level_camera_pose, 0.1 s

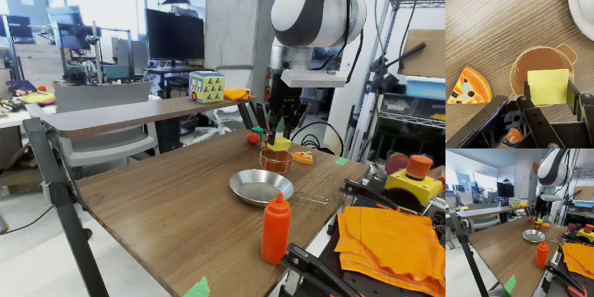R 154 213 605, 1 100 0, -93 0 -36, 41. Camera 292, 2 38 93, 100 -6 0
R539553401501600500407500464041

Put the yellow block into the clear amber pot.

R538558401501600500407500464001
